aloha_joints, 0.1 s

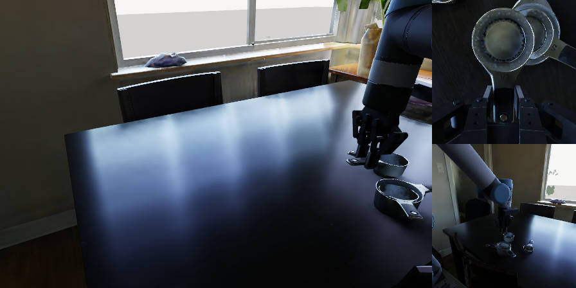R joints -204 -82 130 -137 -86 84, 441 -30 114, 2 7 -100, -95 31 0, 23. Camera 121 490 414, 79 -42 -45, -47 -88 -2
[-3.562, -1.436, 2.278, -2.399, -1.496, 1.462, 0.28]

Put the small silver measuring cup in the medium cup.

[-3.585, -1.498, 2.363, -2.422, -1.497, 1.431, 0.00]
